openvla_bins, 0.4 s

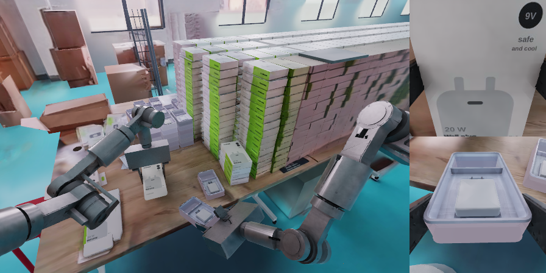R 11 276 658, -55 17 82, 72 -39 57, 76. L -224 180 853, 1 83 55, 95 -18 26, 86. Base. Camera 680, 0 -82 -57

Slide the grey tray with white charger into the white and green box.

120 131 139 128 126 124 188 145 139 128 131 64 83 225 128 128 128
